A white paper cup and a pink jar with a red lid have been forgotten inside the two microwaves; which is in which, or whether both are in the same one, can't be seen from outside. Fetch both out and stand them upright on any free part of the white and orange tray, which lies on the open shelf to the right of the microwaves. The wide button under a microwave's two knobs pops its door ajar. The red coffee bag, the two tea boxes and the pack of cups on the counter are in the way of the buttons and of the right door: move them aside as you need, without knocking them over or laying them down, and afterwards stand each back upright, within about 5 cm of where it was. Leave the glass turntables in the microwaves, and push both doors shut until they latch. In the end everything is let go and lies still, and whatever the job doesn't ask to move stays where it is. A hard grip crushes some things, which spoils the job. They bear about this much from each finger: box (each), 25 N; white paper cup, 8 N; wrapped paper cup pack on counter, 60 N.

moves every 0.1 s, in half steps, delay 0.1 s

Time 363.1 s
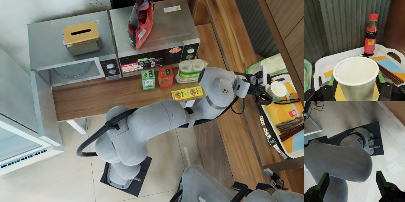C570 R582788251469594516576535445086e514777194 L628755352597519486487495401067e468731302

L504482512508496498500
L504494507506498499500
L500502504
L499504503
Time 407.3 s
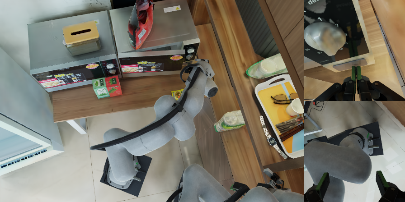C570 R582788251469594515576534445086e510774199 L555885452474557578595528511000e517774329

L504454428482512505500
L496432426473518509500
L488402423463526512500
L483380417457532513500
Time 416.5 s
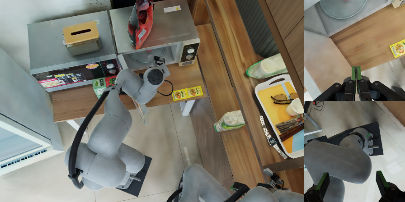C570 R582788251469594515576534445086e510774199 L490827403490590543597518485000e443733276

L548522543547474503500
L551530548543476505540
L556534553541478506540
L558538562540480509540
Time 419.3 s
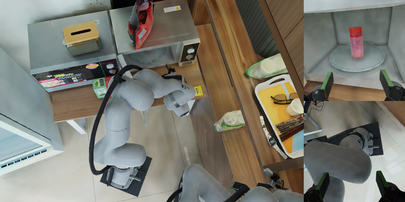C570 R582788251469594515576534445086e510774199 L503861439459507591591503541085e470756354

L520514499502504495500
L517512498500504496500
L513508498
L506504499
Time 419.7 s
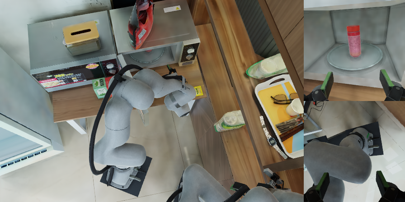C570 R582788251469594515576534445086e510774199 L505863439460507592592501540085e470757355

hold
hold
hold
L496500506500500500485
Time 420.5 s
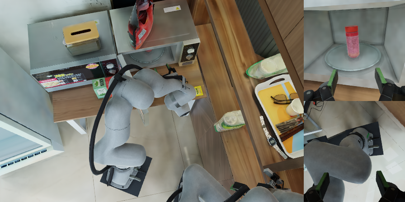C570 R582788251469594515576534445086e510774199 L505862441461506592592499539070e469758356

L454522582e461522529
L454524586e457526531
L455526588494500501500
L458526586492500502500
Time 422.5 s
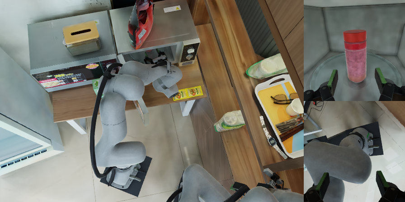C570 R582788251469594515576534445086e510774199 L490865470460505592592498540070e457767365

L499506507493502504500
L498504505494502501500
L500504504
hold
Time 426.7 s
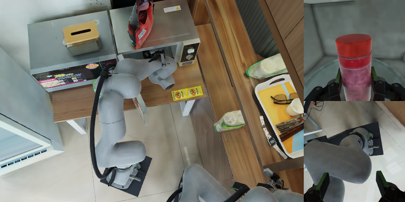C570 R582788251469594515576534445086e510774199 L487866483462508592592500538050e454771367

L526454397
L522452393505496502490
L519452392507496501490
L517454391507496501490
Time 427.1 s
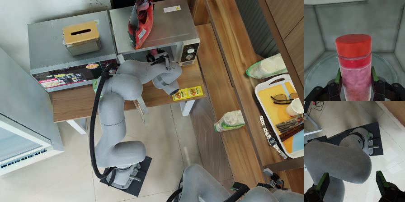C570 R582788251469594515576534445086e510774199 L493865472462511592593501538050e456766364

L517456391507498501490
L517458391508498503490
L515458392508498503490
L514458394510496502490
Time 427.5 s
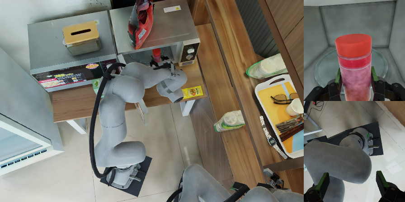C570 R582788251469594515576534445086e510774199 L499864459462511592593501538050e459762361

L512458404510496502490
L507460420510498502490
L502460432510498502490e500474478
L495462442510498502490e495478482
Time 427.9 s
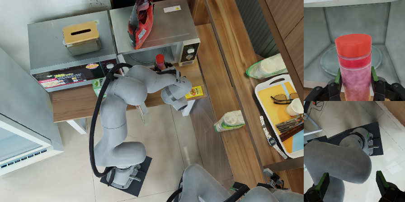C570 R582788251469594515576534445086e510774199 L504863447462511592593501538050e462760359

L492464448507496501490
L488466454507496501490
L487466462507496501490
L484466468509496500490
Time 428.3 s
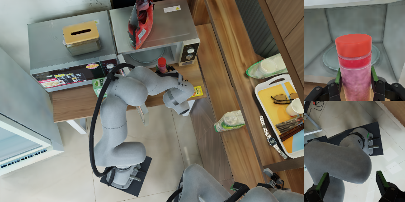C570 R582788251469594515576534445086e510774199 L506862442463511592593501537050e463759358

L484466468509496500490
L486466467509496500490e485488492
L487466466507496501490e483490493
L487468471507496501490
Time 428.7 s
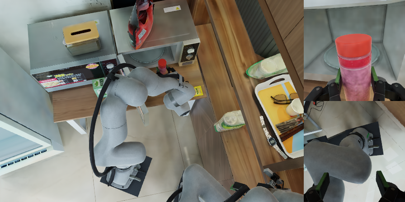C570 R582788251469594515576534445086e510774199 L507862439463510592593501538050e463759358

L484472477507496501490
L479476481505496502490
L480476483505496502490
L481476485505496502490
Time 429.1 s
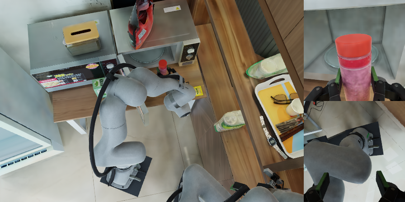C570 R582788251469594515576534445086e510774199 L507861438463510592593501537050e462759358

L482476487507496501490
L485480488505496502490
L488486490
L495492494
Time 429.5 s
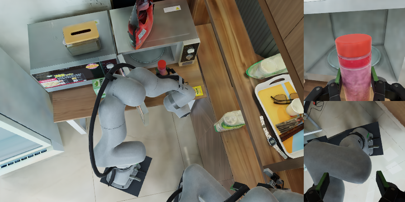C570 R582788251469594515576534445086e510774199 L505859437461508592592501539050e461758358

L499494498
L500496500
L501496502
hold
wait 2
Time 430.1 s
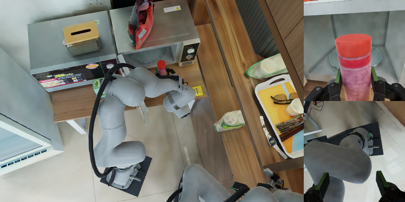C570 R582788251469594515576534445086e510774199 L505858436461507592592500539050e461758357

hold
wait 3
L509492504498506501490
L518480509499512503490
L541452515498524505490
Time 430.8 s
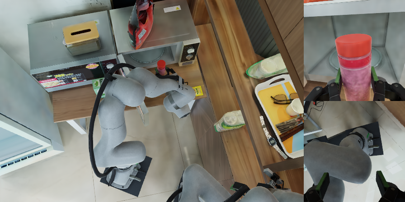C570 R582788251469594515577534445086e510774199 L505857436461507592592500539050e461757356

L563424522498536510490
L581396518499546512490
L586378510500550513490
L587368494500550513490
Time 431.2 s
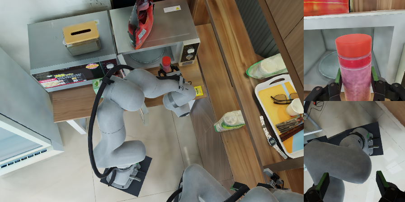C570 R582788251469594515577534445086e510774199 L512850438471507596596501529050e460752351

L585366482500548513490
L581368470501546511490
L579370462503544510490
L574374456505540509490
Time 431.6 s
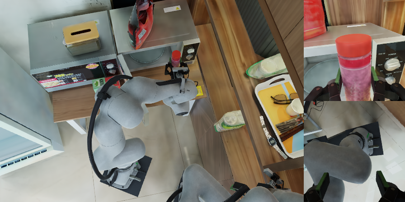C570 R582788251469594515577534445086e510774199 L528830437496509600600502504050e461738329

L570376451505536506490
L566378449506532504490
L567376446505530502490
L568376448506528499490e528504356
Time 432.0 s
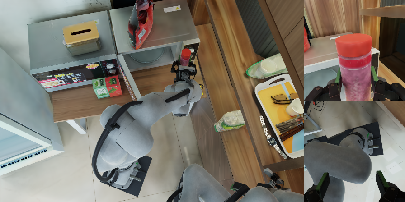C570 R582788251469594515577534445086e510774199 L540815430514509599599504486050e469732303

L570378449505528497490e504506388
L572386448503526496490
L571396451500526496490
L568406452500526496490
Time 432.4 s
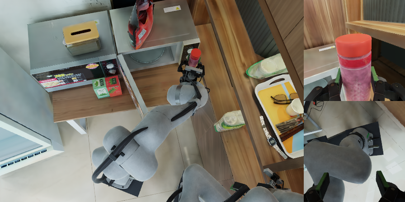C570 R582788251469594515577534445086e510774199 L550799420526506596596503474050e472733284

L566410453501524497490e465496475
L564418454499524498490e459494489
L565424456497524499490
L565432460499522503490
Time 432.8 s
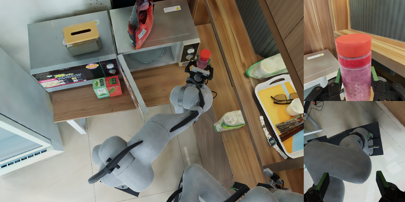C570 R582788251469594515577534445086e510774199 L559786411536504593593499464050e469734276

L564436463500520504490
L563440461500520504490e469490518
L563440461500520504490e467488523
L563444461498520505490
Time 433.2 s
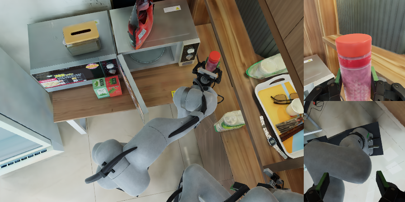C570 R582788251469594515577534445086e510774199 L568777402545503589589497455050e466734273

L564450463498518505490
L565454465498518505490
L564454463498516505490e487490531
L566454462498516505490e486490534
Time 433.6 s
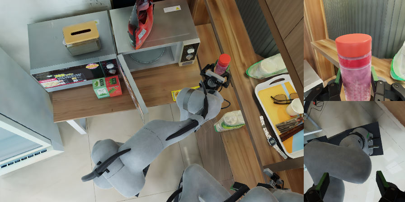C570 R582788251469594515576534445086e510774199 L577769394553503585585497447050e462733273

L568456461498518505490
L571462462498518505490
L574466465496518506490
L577472466496518506490
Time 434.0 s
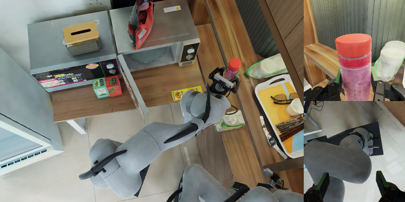C570 R582788251469594515577534445086e510774199 L586761384560502580580496440050e460733273

L580474464497518508490
L585478464497520508490
L588482462497520508490
L590484461497520508490
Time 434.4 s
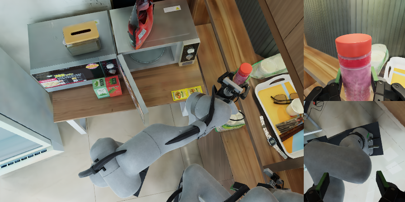C570 R582788251469594515577534445086e510774199 L595756375566502575575496434050e460733274

L590488461497520508490
L591492463497520508490
L591494463497520508490e524486582
L594500464497522508490e526488588
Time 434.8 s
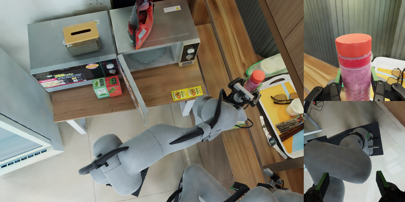C570 R582788251469594515577534445086e510774199 L605754365572503569569496428050e462732277

L596504465497522508490
L596510469498520510490
L597512471500520509490
L600516472499520507490
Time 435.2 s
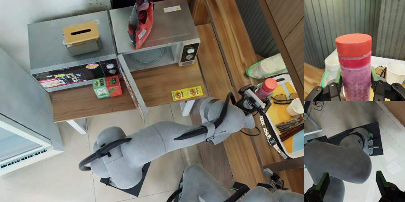C570 R582788251469594515577534445086e510774199 L616754355579506561561497421050e464731283

L600518472499520507490
L599520475499520507490
L601524478499520507490
L579516496500514504490
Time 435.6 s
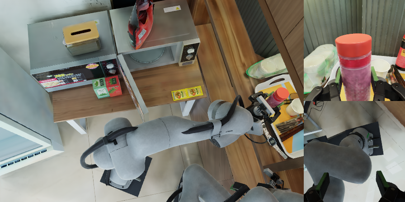C570 R582788251469594515577534445086e510774199 L627757345584509553553498415050e468731291

L575520502500512504490
L570522505502512504490
L564520503502510504490
L557524507504510503490
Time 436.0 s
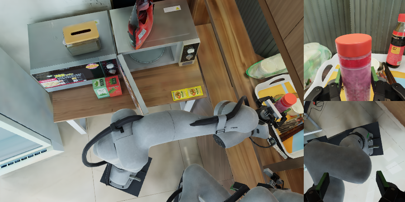C570 R582788251469594515577534445086e510774199 L635760340587512547548498412050e472732299

L549524513504506500490
L541524520504506500490
L536520522
L531516522
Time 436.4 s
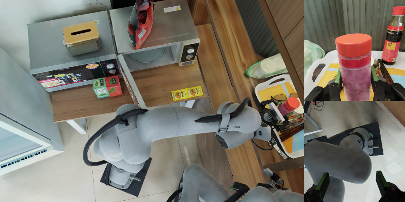C570 R582788251469594515577534445086e510774199 L639765338589513544545499411050e475733304

L528512524
L524512526
L522512525
L520510526
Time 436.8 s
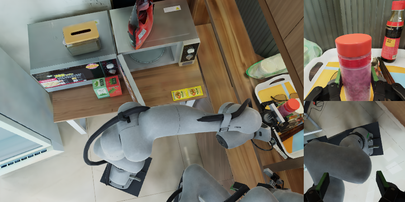C570 R582788251469594515577534445086e510774199 L640768338589514543544500410050e476734306

L518506527
L517502525
L517500525
L517500525
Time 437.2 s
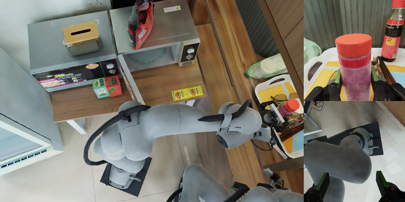C570 R582788251469594515576534445086e510774199 L640769338589514543544500410050e476734307

L515500526
L515500521
L513498516
L509496509
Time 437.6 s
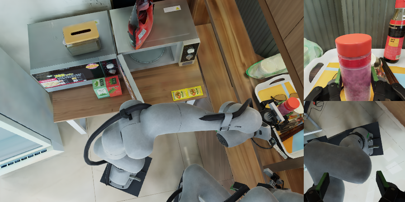C570 R582788251469594515576534445086e510774199 L641769340589512544544500410050e477734309

L505496502
L501496497
L500498496
L498498496
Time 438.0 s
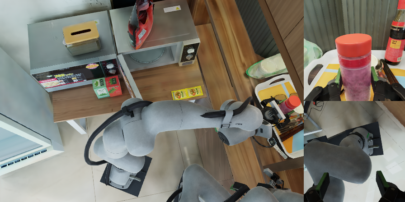C570 R582788251469594515576534445086e510774199 L643769341589512543544499410050e478735311

hold
L496500500
L496500502
L496500502
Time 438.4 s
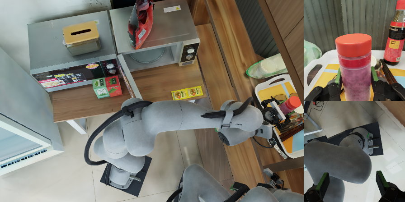C570 R582788251469594515576534445086e510774199 L643769341589512543544499410050e478735311

L496500502
L496500502
L496500502
L496506502
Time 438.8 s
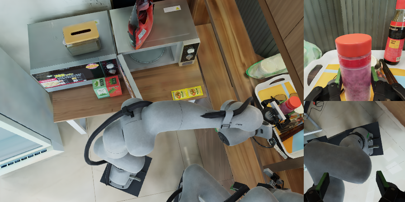C570 R582788251469594515576534445086e510774199 L643769341589512543544500410050e478735311

L496512502
L496522502
L496530500
L496534500
L497530499
L499528498
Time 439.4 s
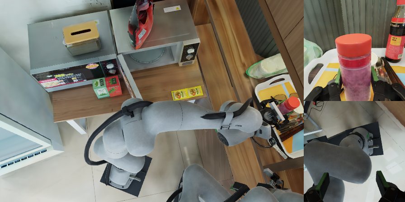C570 R582788251469594515576534445086e510774199 L642771341589512544544502410050e478735311

L501528497
L501528497
L503526496
L503524496
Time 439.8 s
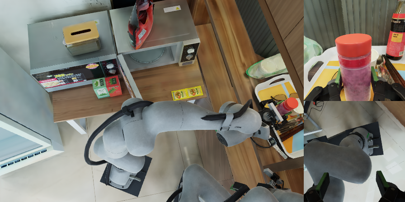C570 R582788251469594515576534445086e510774199 L642773341589512544544502410050e478735311

L502522495
L502518495
L502516495
L502512495495500498536
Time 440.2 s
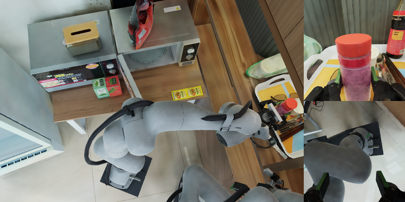C570 R582788251469594515576534445086e510774199 L642775341589512544544502410050e479735311

L503512496495500498536
L503512496495500498536
L500512496496502500527
L501514497496502500518
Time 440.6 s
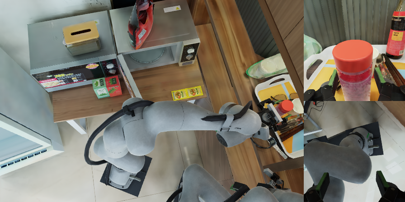C570 R582788251469594515576534445086e510774199 L642775341589512544544501410072e479735311

L499512498498500501509
L500508500
hold
hold
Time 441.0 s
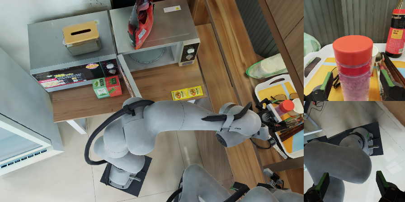C570 R582788251469594515576534445086e510774199 L642776341589512544544500410086e479736312

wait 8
L495498498
L489498496
L476494492
L464490487
L445482481
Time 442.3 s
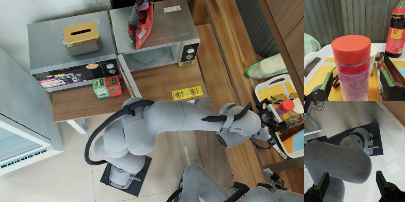C570 R582788251469594515576534445086e510774199 L642776340589512544544500410086e478735311

L430476477
L412470473
L398468471498494501500
L384476483498482505460
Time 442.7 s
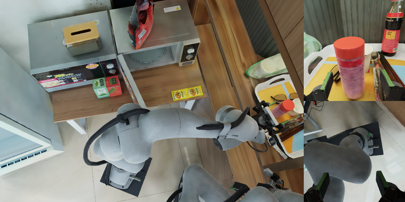C570 R582788251469594515576534445086e510774199 L636773336590512543543501410086e474733302

L374486494497472508460
L373494506498466510460
L372506517497466513460
L372516526495468516460
